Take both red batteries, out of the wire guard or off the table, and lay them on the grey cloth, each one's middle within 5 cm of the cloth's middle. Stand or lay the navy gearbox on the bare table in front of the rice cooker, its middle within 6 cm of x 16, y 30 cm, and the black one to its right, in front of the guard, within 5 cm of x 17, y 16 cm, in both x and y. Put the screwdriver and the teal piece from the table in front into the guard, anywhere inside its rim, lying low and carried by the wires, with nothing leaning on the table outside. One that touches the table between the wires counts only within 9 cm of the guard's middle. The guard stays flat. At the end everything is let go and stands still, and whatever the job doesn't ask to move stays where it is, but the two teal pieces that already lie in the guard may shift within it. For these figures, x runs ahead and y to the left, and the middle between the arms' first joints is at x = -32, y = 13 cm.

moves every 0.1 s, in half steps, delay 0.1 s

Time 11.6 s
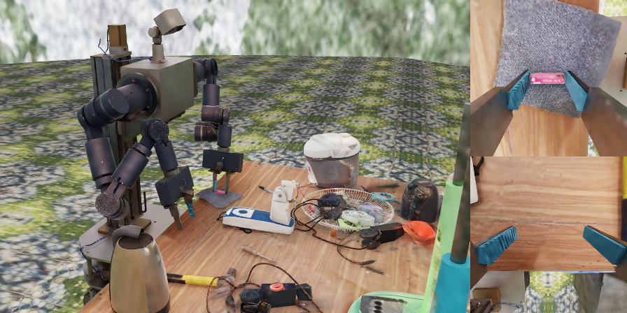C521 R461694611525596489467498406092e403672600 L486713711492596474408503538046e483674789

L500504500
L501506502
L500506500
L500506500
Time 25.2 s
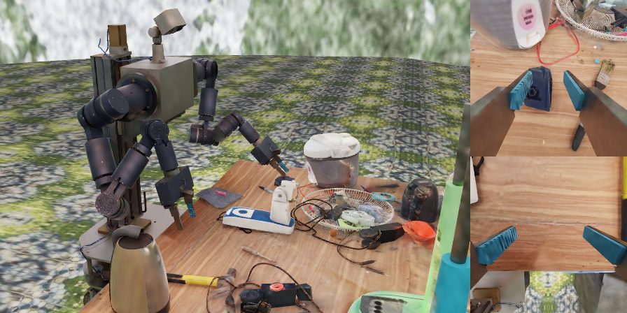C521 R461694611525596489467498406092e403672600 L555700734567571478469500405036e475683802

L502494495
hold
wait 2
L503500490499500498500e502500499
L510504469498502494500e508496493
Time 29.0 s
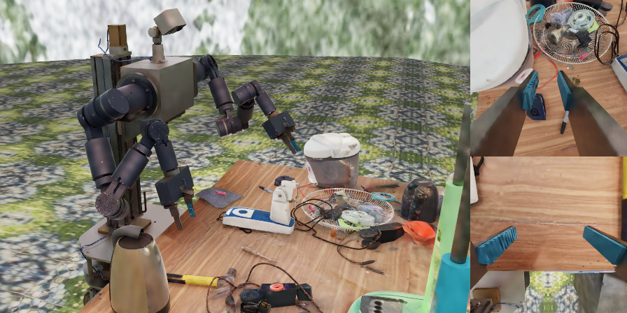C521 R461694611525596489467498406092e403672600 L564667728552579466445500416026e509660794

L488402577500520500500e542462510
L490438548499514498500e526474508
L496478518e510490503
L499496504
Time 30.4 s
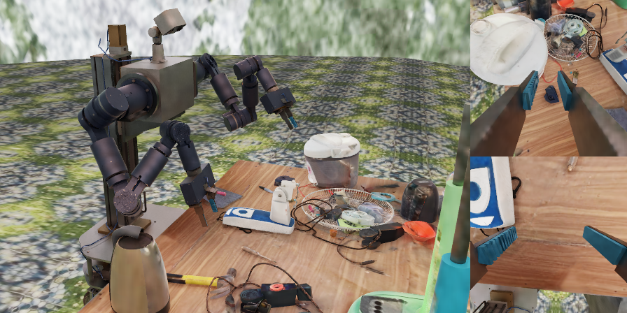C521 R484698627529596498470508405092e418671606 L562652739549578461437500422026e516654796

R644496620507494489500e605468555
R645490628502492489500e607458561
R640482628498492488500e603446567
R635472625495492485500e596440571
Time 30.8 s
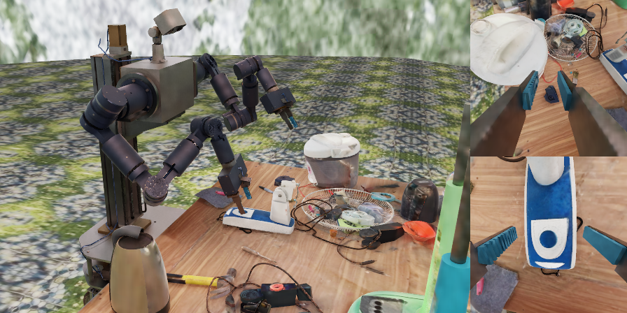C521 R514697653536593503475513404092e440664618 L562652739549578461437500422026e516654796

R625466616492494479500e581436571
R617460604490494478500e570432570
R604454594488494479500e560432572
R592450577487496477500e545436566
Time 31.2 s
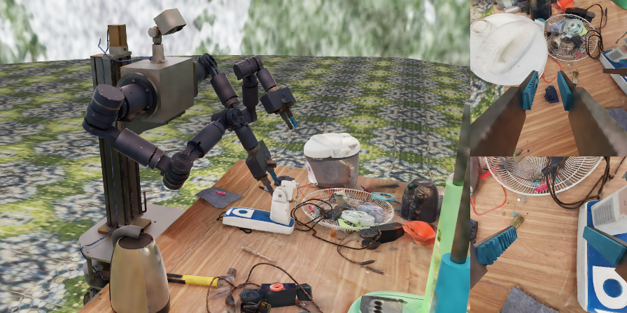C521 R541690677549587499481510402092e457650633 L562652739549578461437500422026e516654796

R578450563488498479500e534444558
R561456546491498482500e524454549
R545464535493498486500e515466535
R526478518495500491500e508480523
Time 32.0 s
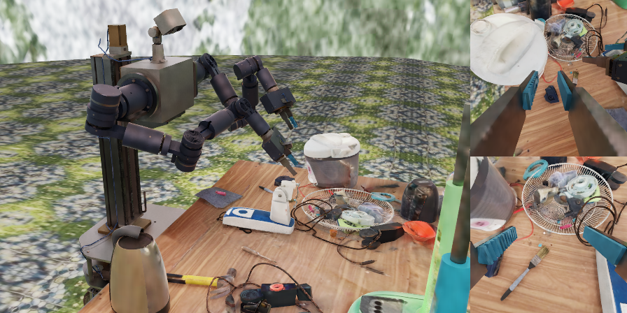C521 R559679691564577492484504401092e465637647 L562652739549578461437500422026e516654796

hold
R506504498e499500498
R524512489500504494500e499504498
R547518477500506487500e497508497
R564524464499506481500e497510497
R573530454498506477500e494512496
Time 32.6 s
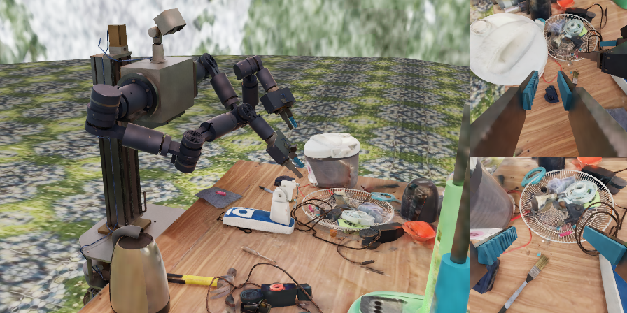C521 R566681688569572490481505402092e464638647 L562652739549578461437500422026e516654796

R578532446494504477500e496512499
R575530443494500477500e494512500
R566528446492494477500e494516496
R554528450491492482500e492514496
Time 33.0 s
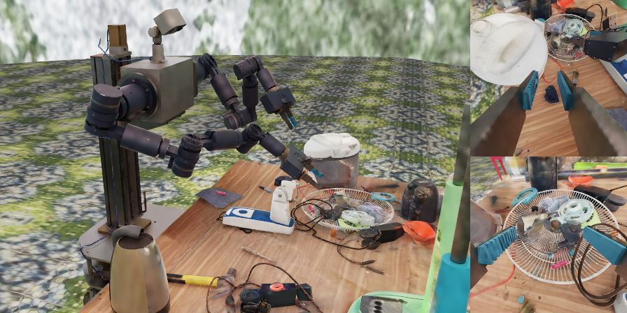C521 R583688676581558487480506402092e463641647 L562652739549578461437500422026e516654796

R542524457490490484500e494512500
R532520465491490488500e496512499
R521518475494492494500e496508501
R510510488497496497500e499504503
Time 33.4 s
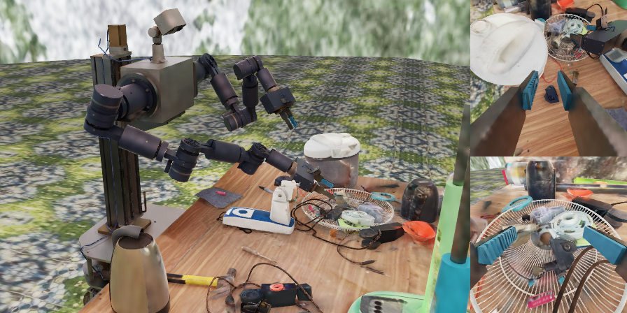C521 R592693667587548490488501401092e462643646 L562652739549578461437500422026e516654796

R502504495e500502500
hold
hold
hold
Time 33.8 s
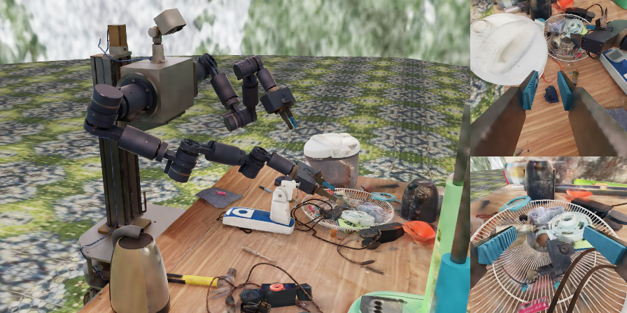C521 R593694666588547490488500401092e462644647 L562652739549578461437500422026e516654796

hold
R501518497e497506510
R500550489e491518529
R496564482e485526540
R495546491e486522533
R496518499e495510515
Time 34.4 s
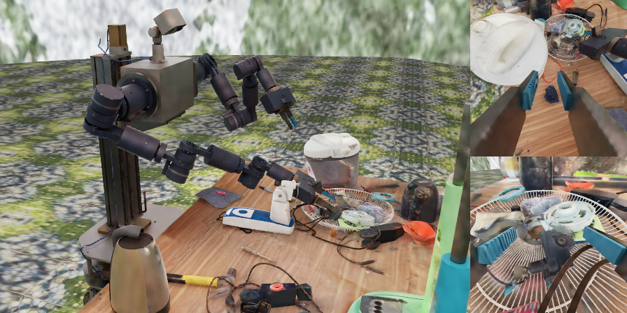C521 R592704664588547490488500401092e460647652 L562652739549578461437500422026e516654796

hold
hold
hold
hold
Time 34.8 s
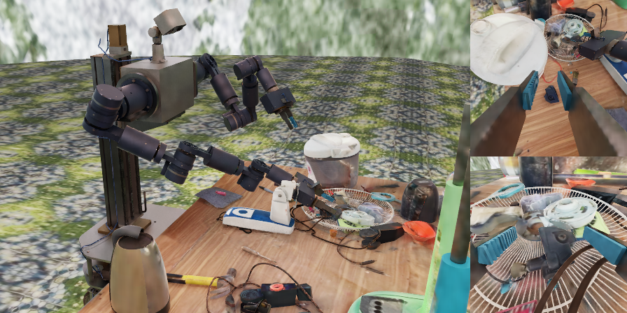C521 R592705664588547490488501401092e459648654 L562652739549578461437500422026e516654796

R502502499
R501504497
R499504498e498502507
R500504500
R502504499
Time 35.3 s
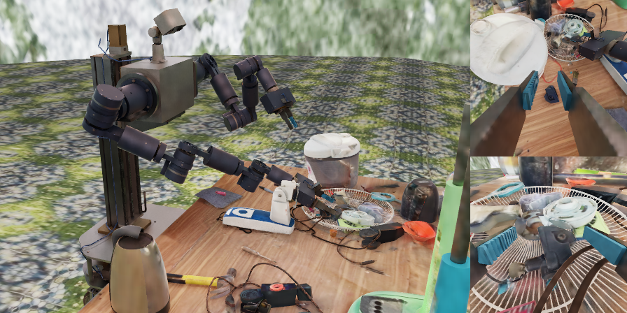C521 R592705663588547490488500401092e459648656 L562652739549578461437500422026e516654796

hold
R501502502
R503504501
R502504499
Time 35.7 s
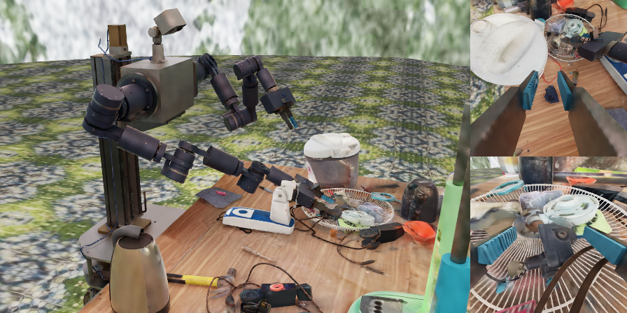C521 R592707664587547490488500401092e459648657 L562652739549578461437500422026e516654796

hold
R502500499
R503502501
hold
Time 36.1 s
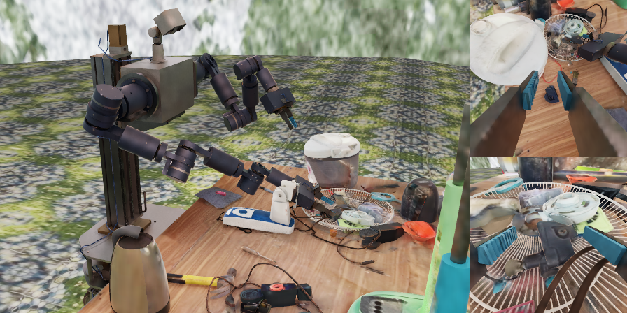C521 R592708663587547490488500401092e460648656 L562652739549578461437500422026e516654796

R504498501
R503500501
R503498501
R503500503
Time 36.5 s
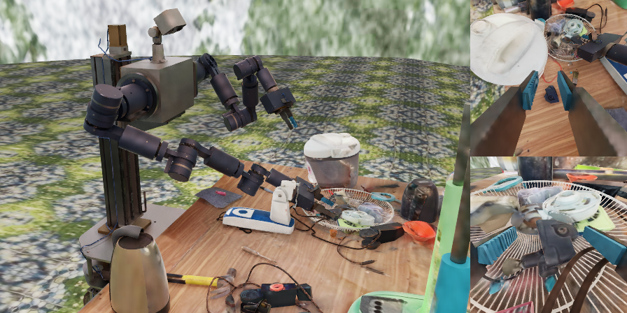C521 R592709663587548489488499401092e461646656 L562652739549578461437500422026e516654796

R503500503
R503498503
R503496503
R505496502
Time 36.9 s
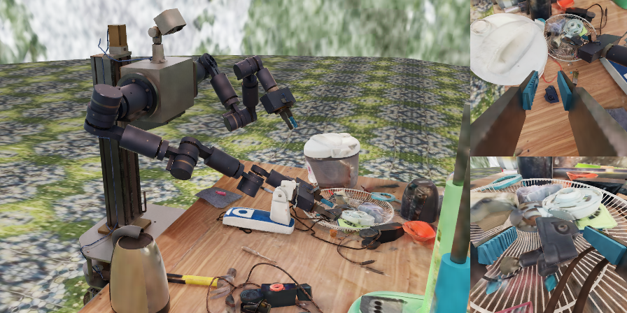C521 R592710663587548489488499401092e461646656 L562652739549578461437500422026e516654796

R503500503
R503498503e497506510
R504498505
R505498507
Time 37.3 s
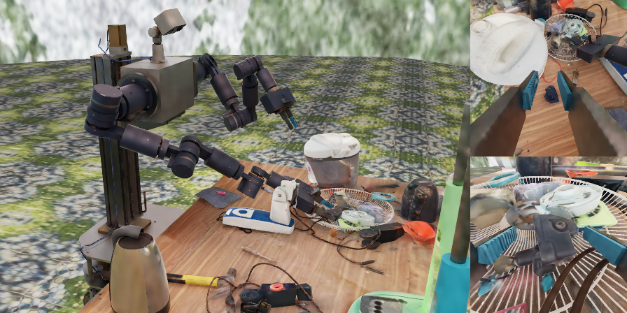C521 R592711662587548489488499401092e462646657 L562652739549578461437500422026e516654796

R505496507
R505494507
R505496507
R505496507
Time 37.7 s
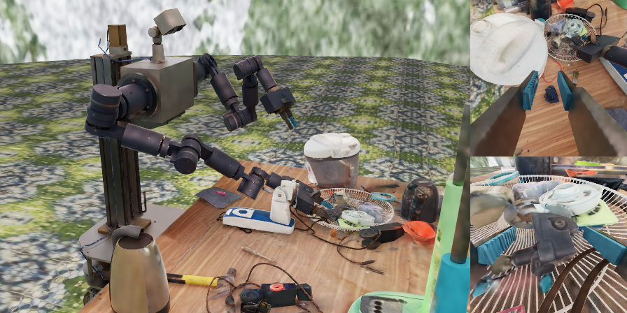C521 R592712662587548489487500401092e462645658 L562652739549578461437500422026e516654796

R505496507
R503494509
R503492509
R503492509
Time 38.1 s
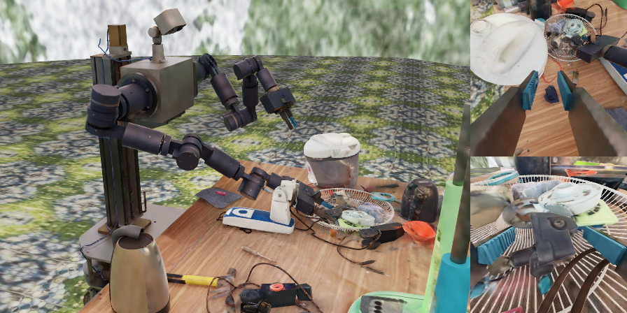C521 R592712662587548489487500401092e463644658 L562652739549578461437500422026e516654796

R503492509
R502496506
hold
hold
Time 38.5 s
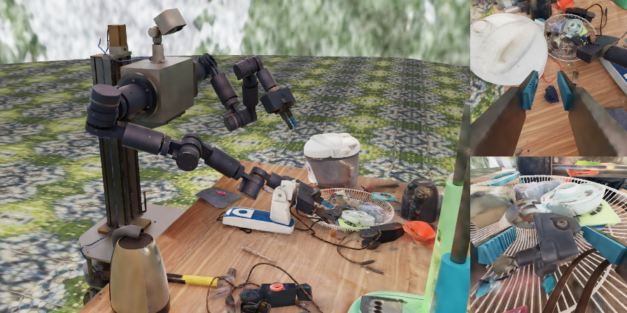C521 R592712663587547489488500401092e462644658 L562652739549578461437500422026e516654796

R501500502500498500460
R500500500500498500460
R499500498500500500465
R500500500500500500480
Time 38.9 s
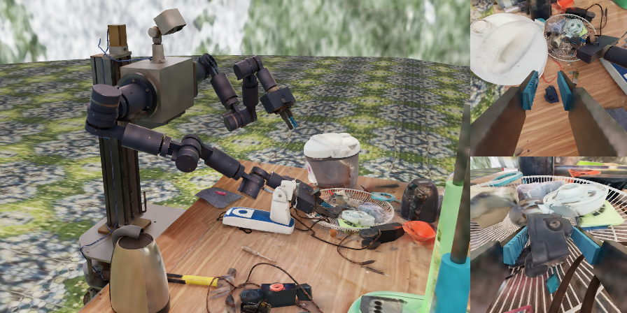C521 R592712664587547490489500401058e462645658 L562652739549578461437500422026e516654796

R500500500500500500481
R500500500500500500481
R500500500500500500481
R500484500
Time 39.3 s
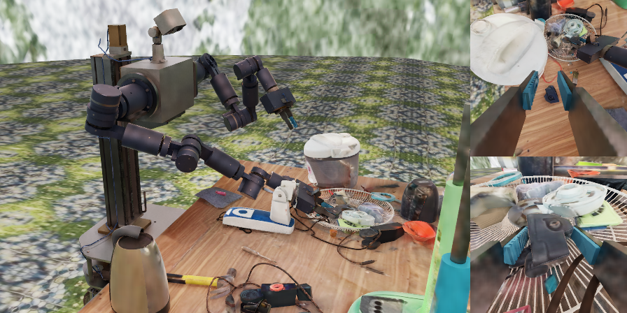C521 R592712663588547490489500401057e462645657 L562652739549578461437500422026e516654796

R501470502499498498490
R488460509e497500420
R479448514e497494416
R461436521e501484408
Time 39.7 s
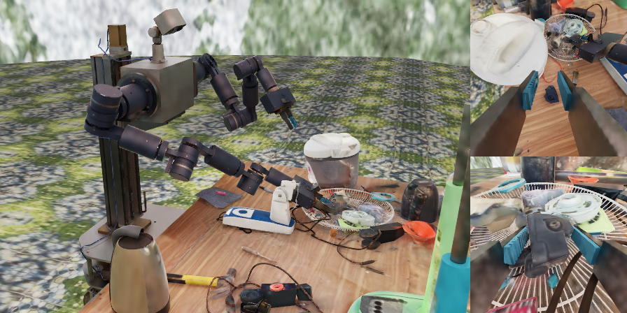C521 R590706665588547491490499400057e462643647 L562652739549578461437500422026e516654796

R451434524
R448438527
R447440530e489506464
R447442530e485520476
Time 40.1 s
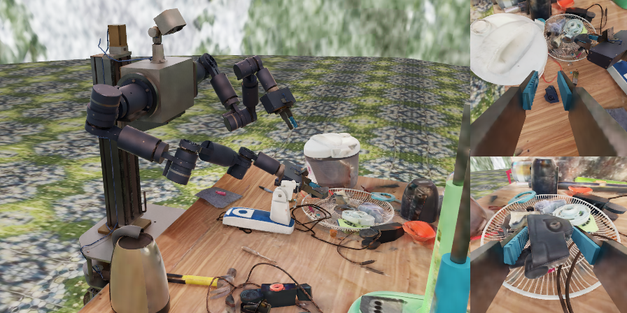C521 R580692672588547491490500401057e462639632 L562652739549578461437500422026e516654796

R444446529
R456458525
R470468517
R484484510e489522506
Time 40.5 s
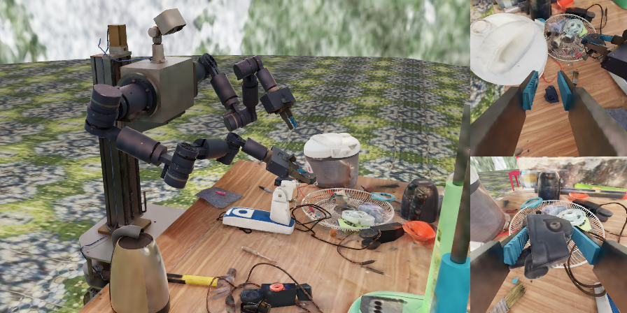C521 R569681678588546491490500401057e460642628 L562652739549578461437500422026e516654796

R497498503e491526510
R498504501
hold
hold
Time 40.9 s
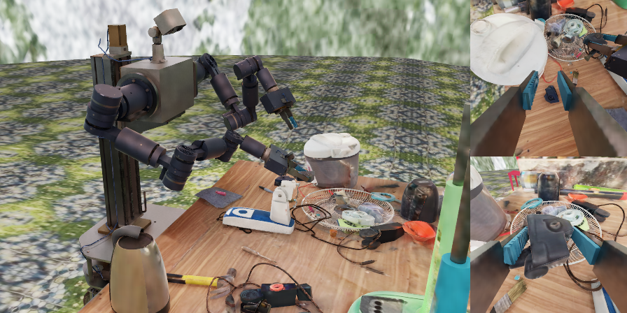C521 R568681678588547491490500401057e459645629 L562652739549578461437500422026e516654796

R482526509499502503490e497512510
R438582533495506504490e482544528
R387626564495506504490e464576547
R359628585500504500490e449588553
R361600587504502499490e446578551
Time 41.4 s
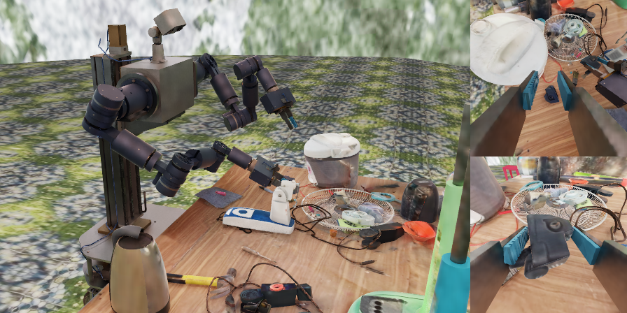C521 R551699686587548486485498401057e454654635 L562652739549578461437500422026e516654796

R406554562504500499490e462548535
R462520524e483518512
R493504505
hold
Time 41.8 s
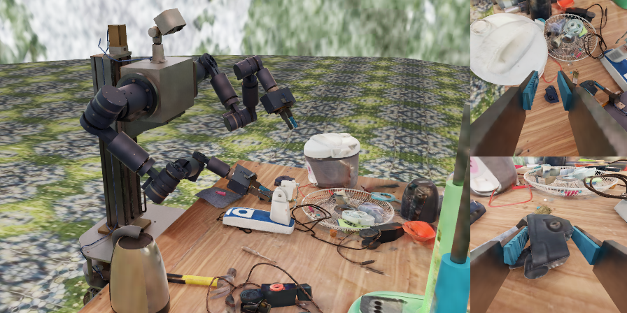C521 R535710697587548487485500401057e448664642 L562652739549578461437500422026e516654796

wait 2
R500502500
hold
R499504498
R500504500
R500504500
R500506500
R500506500
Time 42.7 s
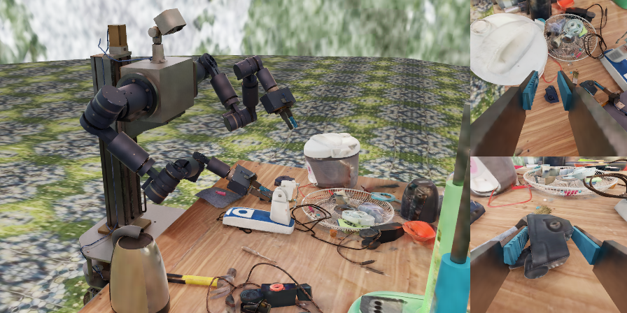C521 R535710697587547487485500401057e447664642 L562652739549578461437500422026e516654796

R500506500
R500504500
R500504500
R500506500
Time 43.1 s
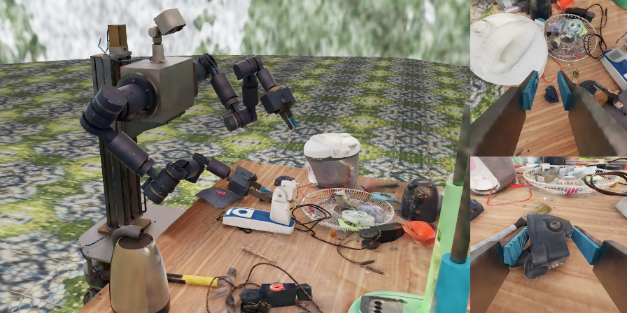C521 R535711697587547487485500401057e447664642 L562652739549578461437500422026e516654796

R500506500
R500504500
R500504500
R500506500
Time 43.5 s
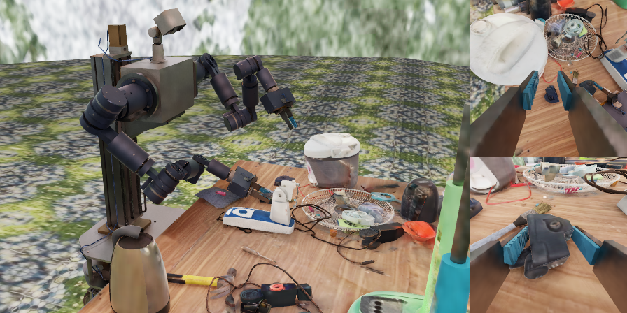C521 R535712697587547487485500401057e447664642 L562652739549578461437500422026e516654796

R499506503
R498506501
R500506500
R500504500
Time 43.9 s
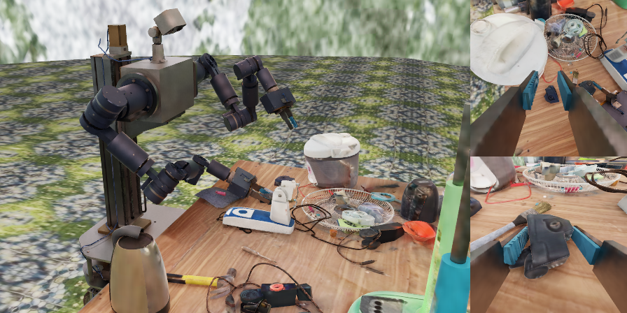C521 R535713697587547487485500401057e447665642 L562652739549578461437500422026e516654796

R500506500
R500500500
R500500500
hold
